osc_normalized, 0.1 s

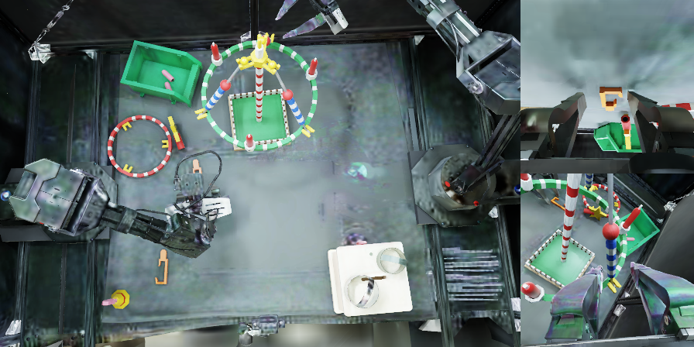R 311 -60 293, -28 75 -59, 74 57 37, 29. L 22 161 18, 70 7 -71, -11 99 -1, 47. Camera -165 19 1052, 21 -1 -98, -4 -100 0

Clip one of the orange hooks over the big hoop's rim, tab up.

[0.000, 0.000, 0.000, 0.000, 0.000, 0.000, 0.00, -0.002, -0.002, 0.002, 0.000, 0.000, 0.000, -0.59]
